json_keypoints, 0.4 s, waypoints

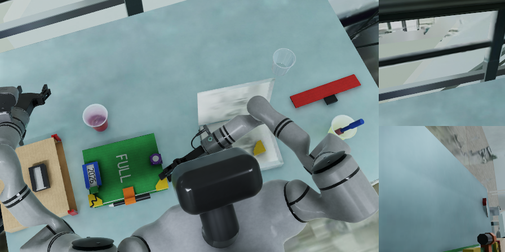R 218 48 60, -17 89 -42, 3 43 90, 47. L 523 328 209, 79 -20 -58, -26 -97 -1, 64. Camera -68 83 1194, 34 -12 -93, -32 -95 0
{"right": {"points": [238.7, -58.9, 110.3, 216.9, 33.9, 30.0, 218.9, 62.6, 90.8]}, "left": {"points": [427.9, 352.7, 278.6, 511.9, 287.7, 208.6, 533.4, 369.1, 209.6]}}

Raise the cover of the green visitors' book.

{"right": {"points": [237.2, -49.8, 107.2, 215.3, 43.9, 28.3, 217.4, 71.6, 88.0]}}
